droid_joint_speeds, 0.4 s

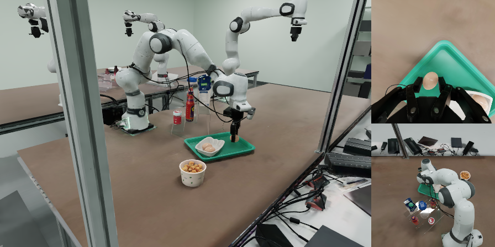R joints 8 35 15 -105 -13 137 10, 595 251 45, 0 0 -100, 37 -93 0, 46. Camera 1285 -834 614, -66 66 -36, 71 71 1

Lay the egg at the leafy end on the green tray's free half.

[0.01, 0.04, -0.01, 0.00, -0.01, 0.04, 0.01, 0.90]
